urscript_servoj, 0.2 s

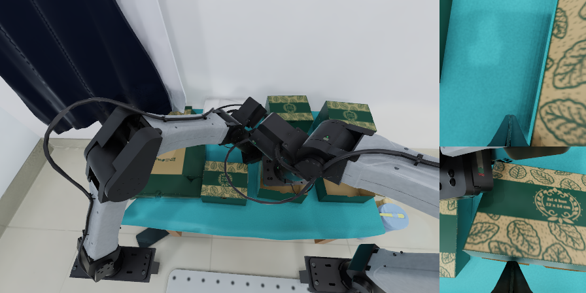R joints 51 80 64 -60 15 46, 214 -118 143, 34 2 -94, 5 -100 0, 0. L joints -46 125 90 -24 19 32, 326 -105 47, 10 -57 -81, -99 -12 -4, 0. Camera -22 6 623, 55 5 -83, 5 -100 -3
servoj([0.8852, 1.4002, 1.1219, -1.0527, 0.2573, 0.7995]) # right
rq_move(255) # right
servoj([-0.7968, 2.1816, 1.5696, -0.4249, 0.3338, 0.5648]) # left
rq_move(255) # left

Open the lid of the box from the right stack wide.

servoj([0.8912, 1.4031, 1.1281, -1.0654, 0.2586, 0.8057]) # right
servoj([-0.7931, 2.1866, 1.5810, -0.4347, 0.3286, 0.5659]) # left
